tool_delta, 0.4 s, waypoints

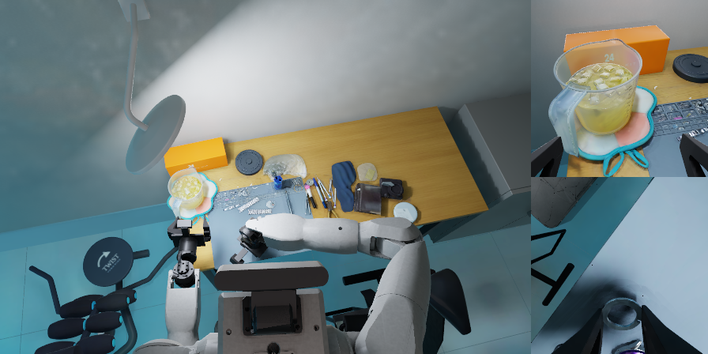R -33 1304 328, 1 100 -3, -76 3 65, 30. L -251 1189 399, -4 32 95, 100 2 3, 89. Camera 1327, 0 90 43, 100 0 0

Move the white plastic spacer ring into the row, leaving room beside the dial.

R497502507500499500497
